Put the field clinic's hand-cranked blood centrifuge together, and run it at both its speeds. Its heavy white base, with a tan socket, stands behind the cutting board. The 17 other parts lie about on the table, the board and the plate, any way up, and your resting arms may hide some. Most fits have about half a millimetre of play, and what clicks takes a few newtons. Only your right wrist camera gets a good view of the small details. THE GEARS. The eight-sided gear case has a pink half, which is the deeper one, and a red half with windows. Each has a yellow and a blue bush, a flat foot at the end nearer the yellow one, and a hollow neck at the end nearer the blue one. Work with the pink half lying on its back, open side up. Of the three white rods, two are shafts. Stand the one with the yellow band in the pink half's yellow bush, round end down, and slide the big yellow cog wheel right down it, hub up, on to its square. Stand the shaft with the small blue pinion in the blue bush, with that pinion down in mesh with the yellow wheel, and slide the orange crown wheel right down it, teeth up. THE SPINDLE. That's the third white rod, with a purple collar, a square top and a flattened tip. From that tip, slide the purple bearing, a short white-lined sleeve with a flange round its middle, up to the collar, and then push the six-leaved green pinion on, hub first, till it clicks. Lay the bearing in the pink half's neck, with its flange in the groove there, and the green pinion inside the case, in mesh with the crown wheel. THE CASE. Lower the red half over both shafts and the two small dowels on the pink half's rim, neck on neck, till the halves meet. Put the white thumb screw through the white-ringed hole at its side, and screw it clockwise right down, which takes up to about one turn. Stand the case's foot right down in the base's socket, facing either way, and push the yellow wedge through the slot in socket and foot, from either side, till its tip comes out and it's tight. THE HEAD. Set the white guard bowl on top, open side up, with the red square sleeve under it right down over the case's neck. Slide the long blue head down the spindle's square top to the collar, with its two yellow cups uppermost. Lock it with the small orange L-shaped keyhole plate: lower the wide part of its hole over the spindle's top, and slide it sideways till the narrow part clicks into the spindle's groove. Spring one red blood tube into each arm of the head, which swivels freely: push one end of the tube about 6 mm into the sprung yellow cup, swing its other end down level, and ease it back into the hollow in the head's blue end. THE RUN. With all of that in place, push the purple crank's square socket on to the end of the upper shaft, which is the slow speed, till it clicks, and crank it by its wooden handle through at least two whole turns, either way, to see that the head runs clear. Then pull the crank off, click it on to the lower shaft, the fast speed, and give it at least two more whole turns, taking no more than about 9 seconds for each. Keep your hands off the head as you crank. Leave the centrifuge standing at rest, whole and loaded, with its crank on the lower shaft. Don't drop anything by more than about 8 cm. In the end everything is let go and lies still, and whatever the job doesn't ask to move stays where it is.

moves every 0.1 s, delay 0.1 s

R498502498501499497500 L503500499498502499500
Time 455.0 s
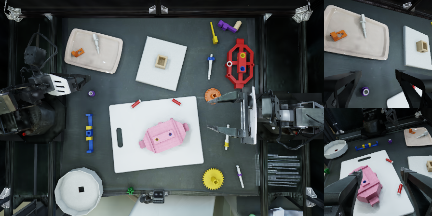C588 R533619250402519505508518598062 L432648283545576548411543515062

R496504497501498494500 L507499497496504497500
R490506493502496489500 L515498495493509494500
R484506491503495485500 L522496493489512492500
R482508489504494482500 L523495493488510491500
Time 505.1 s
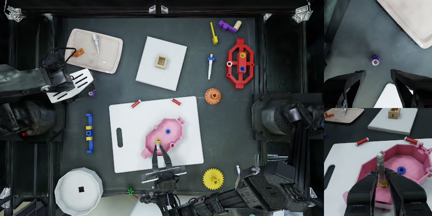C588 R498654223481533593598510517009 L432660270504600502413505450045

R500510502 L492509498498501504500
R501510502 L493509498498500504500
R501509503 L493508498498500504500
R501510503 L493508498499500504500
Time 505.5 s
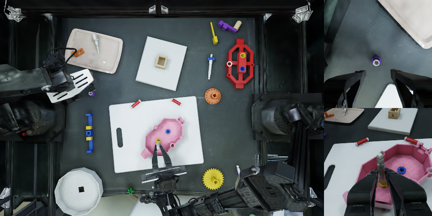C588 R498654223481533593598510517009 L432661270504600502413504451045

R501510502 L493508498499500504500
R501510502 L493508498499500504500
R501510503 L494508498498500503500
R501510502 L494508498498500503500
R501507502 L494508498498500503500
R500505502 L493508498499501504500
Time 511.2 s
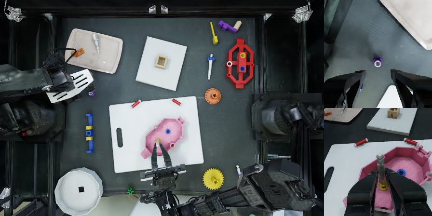C588 R497653224482537591598509516009 L431662270503600501413503451045

R501511501 L496505499
R501513501 L496505499
R502512500 L496505499
R502512500501500499492 L496505499
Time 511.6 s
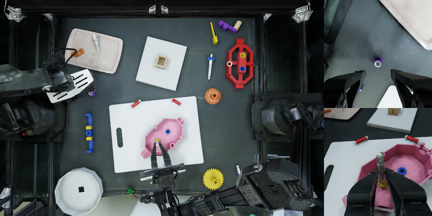C588 R497655224482538591598509516009 L431662270503600502413503451045

R502513500503500499492 L496505499
R501510500 L497504499
R501506499 L498502499
R501503498 L498501499
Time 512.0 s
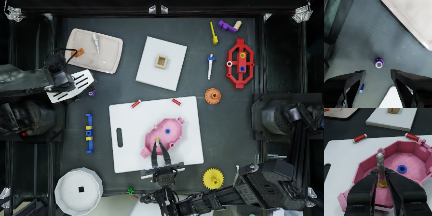C588 R497658225482536592598509516009 L430662269501600501413501451045

R501502498
R501502498
R501502498
R501503498
R501503498
R501503498
R501502498
R501503498
R501502498
R500502498
R501503498
R501502498
R501502498
R501502498
R501502498
R501503498500500500514
R500503499
R500503499500500500511
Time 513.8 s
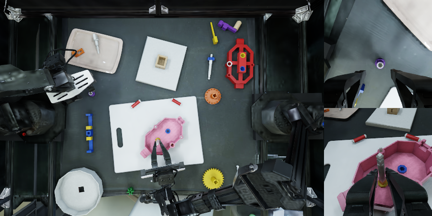C588 R497658225483535592598508515016 L430663269500600501413501451045

R500502499
R501498491
R503495483
R506490474497498499500
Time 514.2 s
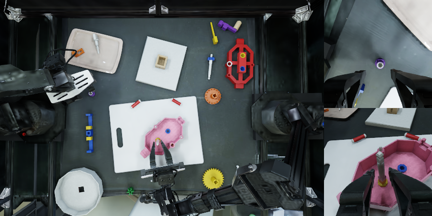C588 R498658224483535592599509515021 L430663269500600501413501451045

R509486469494497497500
R514484472488496496505
R518480477482496496505
R526479479479496495506
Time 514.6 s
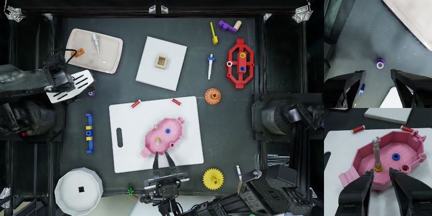C588 R501656216482543588598506517024 L430663269500600501413501451045

R532482479478496493500
R536486477479495493506
R538489475479495494500
R531491480484496495500
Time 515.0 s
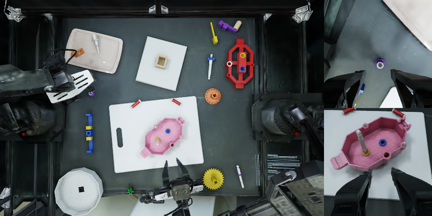C588 R513651208483567572598503520032 L430663269500600501413501451045

R532493481485496495500
R535495480485496495500
R534495481485496496500
R535496478485495495507
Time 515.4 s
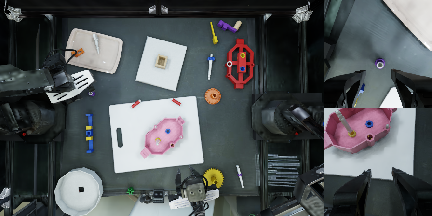C588 R522649202485578560597501522032 L430663269500600501413501451045

R537498478484496495507
R534499480485496495500
R535500479484496495500
R537502479483496494500
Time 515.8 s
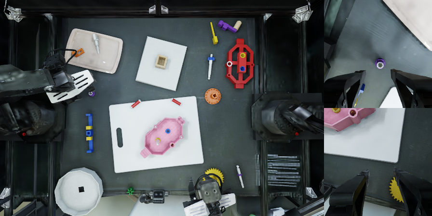C588 R534649195487588545597500526038 L430663269500600501413501451045

R531502483486496495500
R532504482484495494500
R532506482483495494500
R525506485486496495500
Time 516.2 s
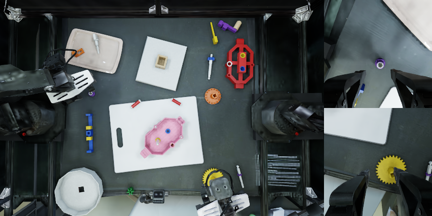C588 R544650190492596528595499530038 L430663269500600501413501451045

R522508487486497495500
R520509489486497495500
R517508491487497495500
R511510494490498496500
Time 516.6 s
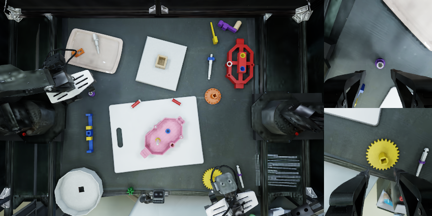C588 R552652185496599511594500535038 L430663269500600501413501451045

R507511498493499497500
R505511499495500498500
R504509500496500498500
R503509500497500499500
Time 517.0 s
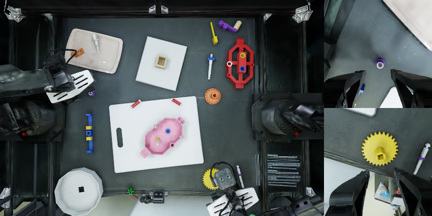C588 R554655183499600503593500536038 L430663269500600501413501451045

R502509501
R502510501
R501508502
R502507502
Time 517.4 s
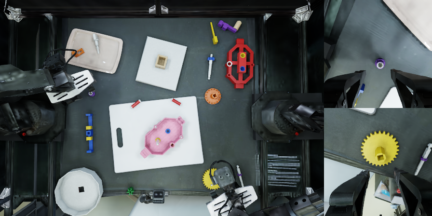C588 R554657183499600501593501537038 L430663269500600501413501451045

R502506502
R502506502
R502506502
R502506502
R502506502
R502506502
R501504502
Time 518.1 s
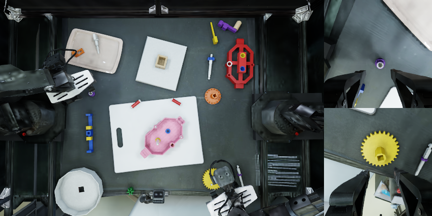C588 R554657183499600501593501536038 L430663269500600501413501451045

R501504502
R501504502
R501504502
R501503502
R501503501
R501503502
R501503501
R501504502
R501504502
R501503502
R501506502500498499500
R500509502500495499500
R500517502500490499500
R499521502500488499500
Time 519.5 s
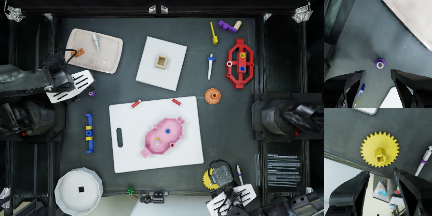C588 R554659183499600500590501543038 L430663269500600501413501451045

R500517502500491499500
R500516502500493499500
R501515502501494499500
R500514502501494499500
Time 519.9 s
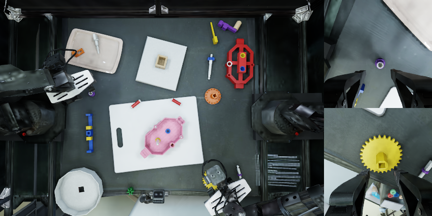C588 R554664183499600500585501552038 L430663269500600501413501451045

R500510501500496499500
R501510502
R501511502500499499500
R501511502
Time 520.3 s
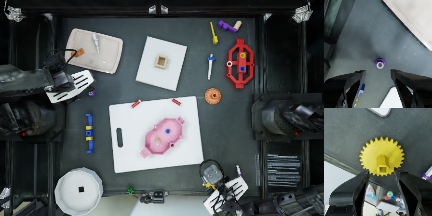C588 R554666183499600500583501555038 L430663269500600501413501451045

R501510502
R501509502
R501507502
R501506502
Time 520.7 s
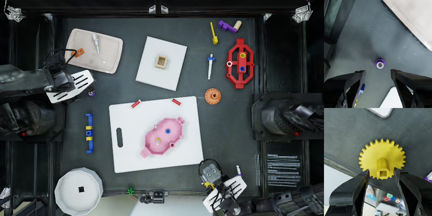C588 R553669183499600500583501556038 L430663269500600501413501451045

R502505502501500499462
R501504502501500499462
R501503502500500499476
R501503502500500499481
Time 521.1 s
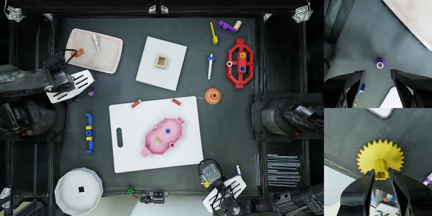C588 R553669183499600500583500556020 L430663269500600501413501451045

R501503502500500499481
R501503502501500499481
R501503502
R501503502
R501503501
R501503501
R501503501
R501503501
R501503501
R501503501
R501503501
R500503501
R500503501
R500503501
R501503502
R501503502
R501503502
R501503502
R501503502
R501503502
R501497502
R501492502
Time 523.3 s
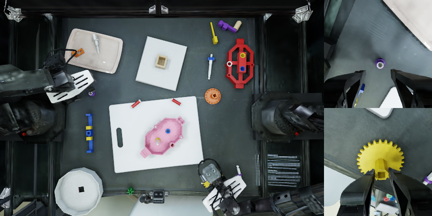C588 R554669183500600500583500556020 L430663269500600501413501451045

R497479502500502500490
R493467502499503501490
R480462505498509502490
R471465509498515502490
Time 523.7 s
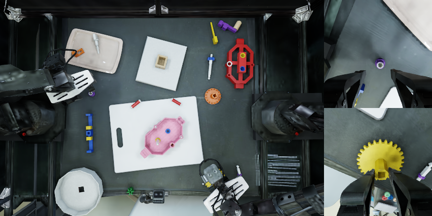C588 R553663185502600503584497554020 L430663269500600501413501451045

R464470514498520502490
R462472514498521502490
R470478510498516502490
R470480510498515502490
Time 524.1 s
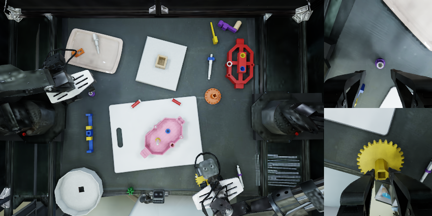C588 R543656190502600502594498535020 L430663269500600501413501451045

R468481511498517502490
R473484510499515501490
R471483512499515501490
R468481512499517501490
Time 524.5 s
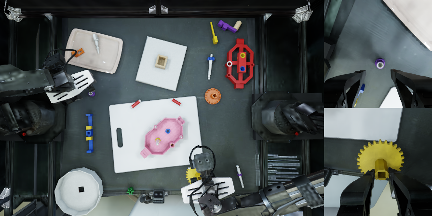C588 R534651194501600502598498518020 L430663269500600501413501451045

R472483511499515502490
R471483512499516502490
R468481513499517501490
R472483511499514501490
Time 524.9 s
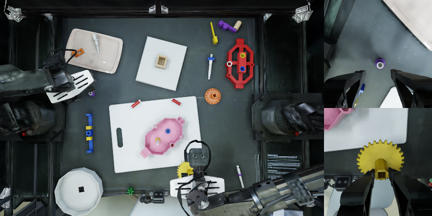C588 R523646199502600502600498496020 L430663269500600501413501451045

R471482513499515501490
R468480513499517502490
R472482511499514502490
R471482513499515502490
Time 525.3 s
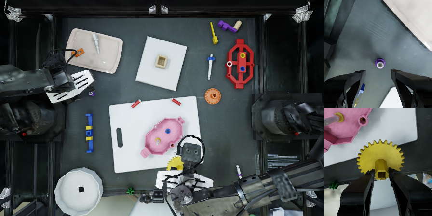C588 R515642204502600502598498480020 L430663269500600501413501451045

R467480513499518502490
R473482511499515502490
R472481514499515502490
R470479513499516502490
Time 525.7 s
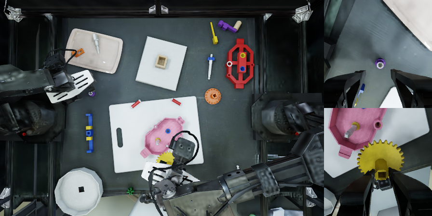C588 R505638208502600502592499460020 L430663269500600501413501451045

R473481512499514502490
R476482511499513502490
R478483509499512502490
R480484508499510502490
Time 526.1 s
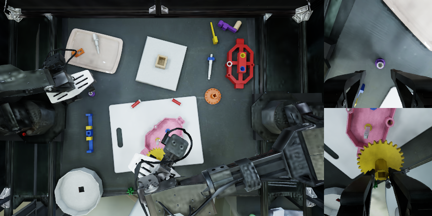C588 R497635212502600502585499447020 L430663269500600501413501451045

R483486508499509502490
R486488506499508502490
R490490504499505502490
R494493502499503502490
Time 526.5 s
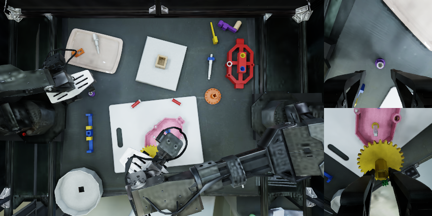C588 R492633215503600502579499439020 L430663269500600501413501451045

R496495501
R497497501
R498498501
R499500501
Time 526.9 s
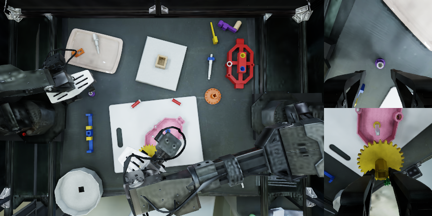C588 R491634215502600501578499438020 L430663269500600501413501451045

R500500501
R500499501
R500498501
R500495501
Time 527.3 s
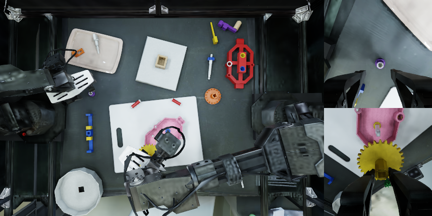C588 R491636215502600501578499438020 L430663269500600501413501451045

R500494501
R500493501
R500493501
R499493501
R500493501
R500493501
R500493500
R500493501
R500493500
R500493500
R500493501
R500493501
R500493501
R500493501
R500493500
R500493500
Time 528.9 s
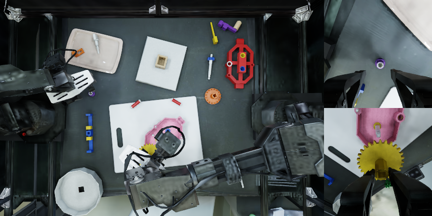C588 R491636215502600501578499437020 L430663269500600501413501451045

R500495500
R500495500
R500495500
R500495500
R500495500
R500495500
R500496500
R500495500
R500495500
R500495500
R499495500
R500495500
R500496500
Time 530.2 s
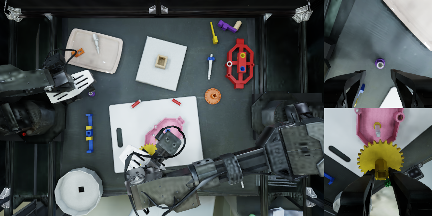C588 R491636215502600501578499437020 L430663269500600501413501451045

R500497500
R499497500
R499497500
R500498500
R500498500
R499497500
R500498500
R500498500
R499498500
R500498500
R501499502
R502500504
R505503509
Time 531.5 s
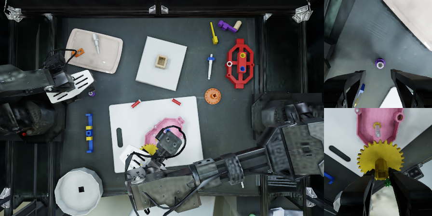C588 R492635215502600501578499437020 L430663269500600501413501451045

R507506512500501500490
R508507514
R509508514500501501490
R509508513
